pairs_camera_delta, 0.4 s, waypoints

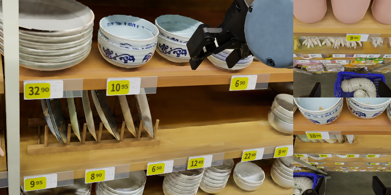R 118 -62 692, -32 46 83, 92 -6 39, 76. L -548 -35 410, -29 47 83, 92 -8 37, 88. Camera 707, 17 -82 -54

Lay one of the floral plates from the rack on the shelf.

R: position x=-32 y=+105 z=+142 rotation rx=+26.3 ry=-7.7 rz=+2.4 grip=-49
